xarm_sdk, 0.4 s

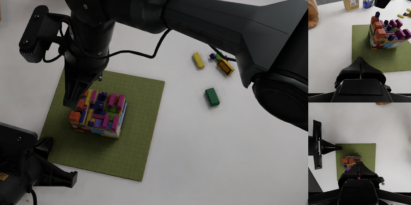R 335 42 91, 3 24 -97, 88 -47 -9, 0. L 272 132 13, 62 -40 -68, -54 -84 0, 0. Camera 8 -3 688, 39 -9 -92, -27 -96 -2
right.set_servo_cartesian([335.3, 41.7, 91.5, -175.0, -13.1, 60.7])
right.set_gripper_position(0)
left.set_servo_cartesian([272.0, 132.1, 13.3, -179.9, -47.5, -32.5])
left.set_gripper_position(0)

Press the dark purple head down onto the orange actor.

right.set_servo_cartesian([333.9, 40.7, 80.5, -175.0, -13.1, 61.4])
left.set_servo_cartesian([268.4, 134.0, 7.6, -180.2, -45.5, -32.2])
